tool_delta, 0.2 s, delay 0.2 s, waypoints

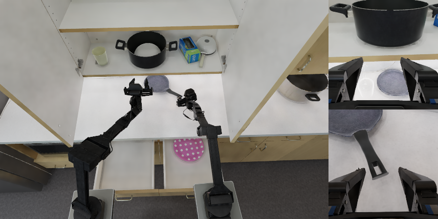R 119 1117 827, -36 47 80, 91 1 40, 55. L -140 782 699, 2 5 100, 100 1 -2, 62. Camera 1179, -1 84 54, 100 1 0

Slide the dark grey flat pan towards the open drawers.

R508496502500501499499 L504509494499501499499
